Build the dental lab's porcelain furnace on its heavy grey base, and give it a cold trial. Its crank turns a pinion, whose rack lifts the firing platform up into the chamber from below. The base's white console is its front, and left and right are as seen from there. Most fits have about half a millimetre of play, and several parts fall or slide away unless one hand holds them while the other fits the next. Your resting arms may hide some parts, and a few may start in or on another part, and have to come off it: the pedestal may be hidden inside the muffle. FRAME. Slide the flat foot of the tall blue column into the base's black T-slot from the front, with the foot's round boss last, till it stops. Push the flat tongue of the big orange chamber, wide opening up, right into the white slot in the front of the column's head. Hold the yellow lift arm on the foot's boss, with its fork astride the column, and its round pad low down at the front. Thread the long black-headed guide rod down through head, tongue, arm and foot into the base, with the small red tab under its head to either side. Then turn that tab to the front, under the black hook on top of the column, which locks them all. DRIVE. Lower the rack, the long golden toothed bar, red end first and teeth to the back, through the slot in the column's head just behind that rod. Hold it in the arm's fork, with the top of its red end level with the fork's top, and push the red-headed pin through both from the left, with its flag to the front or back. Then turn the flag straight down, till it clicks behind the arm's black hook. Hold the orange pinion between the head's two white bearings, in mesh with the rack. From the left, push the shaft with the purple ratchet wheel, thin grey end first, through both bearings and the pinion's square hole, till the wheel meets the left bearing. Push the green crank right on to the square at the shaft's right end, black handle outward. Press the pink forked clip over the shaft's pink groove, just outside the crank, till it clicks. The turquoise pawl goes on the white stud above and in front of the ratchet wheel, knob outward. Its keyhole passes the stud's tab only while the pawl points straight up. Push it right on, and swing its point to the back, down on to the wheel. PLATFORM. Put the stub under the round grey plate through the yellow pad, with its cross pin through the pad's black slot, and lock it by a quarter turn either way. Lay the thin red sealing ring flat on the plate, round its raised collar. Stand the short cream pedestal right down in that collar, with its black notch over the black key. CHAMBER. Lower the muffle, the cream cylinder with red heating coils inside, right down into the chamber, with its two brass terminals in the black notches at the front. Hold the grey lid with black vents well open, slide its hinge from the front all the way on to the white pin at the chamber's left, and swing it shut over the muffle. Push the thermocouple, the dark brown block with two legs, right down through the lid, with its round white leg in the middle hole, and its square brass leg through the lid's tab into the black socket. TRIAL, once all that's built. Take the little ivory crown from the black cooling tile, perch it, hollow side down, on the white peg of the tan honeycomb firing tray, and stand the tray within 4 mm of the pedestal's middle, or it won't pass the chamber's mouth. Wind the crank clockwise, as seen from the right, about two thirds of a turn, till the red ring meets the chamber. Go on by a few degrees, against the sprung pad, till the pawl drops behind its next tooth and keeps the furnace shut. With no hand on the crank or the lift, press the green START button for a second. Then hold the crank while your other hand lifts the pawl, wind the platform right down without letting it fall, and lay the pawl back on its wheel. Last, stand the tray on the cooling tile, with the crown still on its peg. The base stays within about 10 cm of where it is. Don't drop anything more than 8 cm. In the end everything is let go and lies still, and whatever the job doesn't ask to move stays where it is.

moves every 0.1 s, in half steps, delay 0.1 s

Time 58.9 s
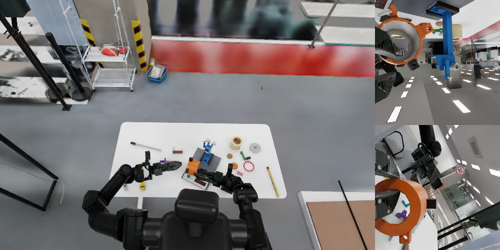C556 R517805369404500530526548584019e589792267 L499798379598499521499400497027e400764303

hold
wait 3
L519500502
L535500503
L529496502
L525496505
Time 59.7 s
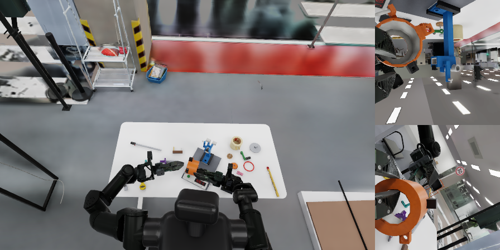C556 R517805369404500529526547584019e589792267 L503798379598499521500400497027e402765303

L526498509
L530496506
L524496506
L517496505
L515496505
